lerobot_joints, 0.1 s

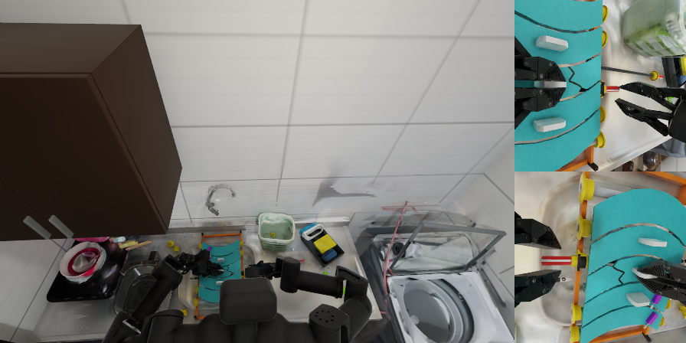R joints -51 -47 83 -125 -8 51 26, 370 -27 73, 26 44 -86, 94 9 33, 31. L joints -6 44 -20 -105 2 18 -66, 377 143 82, 6 -71 -70, -100 -8 0, 8. Camera -107 -14 1352, 70 -3 -72, -1 -100 3
{"right_j1.pos": -50.6, "right_j2.pos": -47.4, "right_j3.pos": 82.8, "right_j4.pos": -125.2, "right_j5.pos": -8.3, "right_j6.pos": 51.4, "right_j7.pos": 26.0, "right_grip.pos": 30, "left_j1.pos": -5.8, "left_j2.pos": 44.4, "left_j3.pos": -20.1, "left_j4.pos": -105.1, "left_j5.pos": 1.6, "left_j6.pos": 18.0, "left_j7.pos": -66.0, "left_grip.pos": 8}

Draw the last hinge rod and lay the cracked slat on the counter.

{"right_j1.pos": -49.3, "right_j2.pos": -45.5, "right_j3.pos": 83.9, "right_j4.pos": -122.9, "right_j5.pos": -6.2, "right_j6.pos": 50.9, "right_j7.pos": 23.1, "right_grip.pos": 32, "left_j1.pos": -5.8, "left_j2.pos": 44.4, "left_j3.pos": -20.1, "left_j4.pos": -105.1, "left_j5.pos": 1.6, "left_j6.pos": 18.0, "left_j7.pos": -66.0, "left_grip.pos": 0}
